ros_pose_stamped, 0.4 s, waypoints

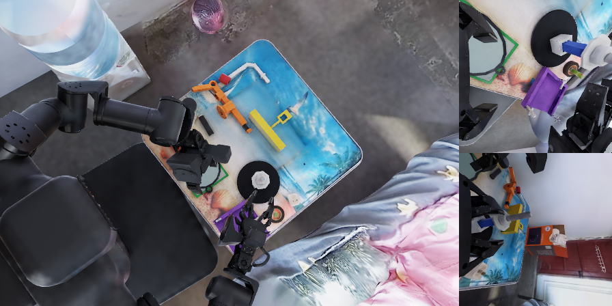R 405 -195 151, 84 48 -26, 47 -87 -12, 46. L 305 -47 60, -12 -63 -76, -79 -41 46, 105. Camera 313 -153 1497, 7 9 -99, 78 -62 0
right_pose: {position: {x: 0.4055, y: -0.1948, z: 0.1512}, orientation: {x: -0.777, y: -0.160, z: -0.578, w: 0.193}}
right_gripper: {position: 0.0461}
left_pose: {position: {x: 0.3053, y: -0.0475, z: 0.0603}, orientation: {x: 0.832, y: -0.435, z: 0.102, w: 0.328}}
left_gripper: {position: 0.1046}

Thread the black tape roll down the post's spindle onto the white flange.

right_pose: {position: {x: 0.4062, y: -0.2117, z: 0.1439}, orientation: {x: -0.874, y: -0.088, z: -0.453, w: 0.154}}
right_gripper: {position: 0.0652}
left_pose: {position: {x: 0.3052, y: -0.0476, z: 0.0604}, orientation: {x: 0.832, y: -0.435, z: 0.102, w: 0.328}}
